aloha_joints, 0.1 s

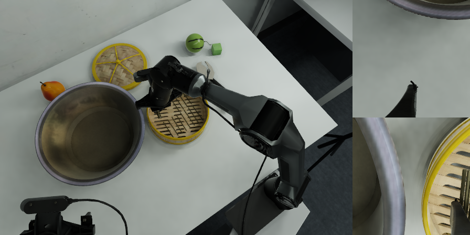R joints 20 122 -104 7 70 29, 419 -107 97, 7 16 -99, -16 -97 -16, 12. L joints -14 65 -53 0 60 15, 248 233 182, 34 -9 -94, -48 -87 -9, 77. Camera 144 1 783, 29 -20 -94, -54 -84 1
[-0.243, 1.142, -0.920, -0.007, 1.042, 0.260, 0.77, 0.344, 2.132, -1.821, 0.130, 1.215, 0.508, 0.12]

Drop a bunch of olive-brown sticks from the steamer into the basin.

[-0.243, 1.142, -0.920, -0.007, 1.042, 0.260, 0.79, 0.451, 2.126, -1.948, 0.168, 1.221, 0.789, 0.00]
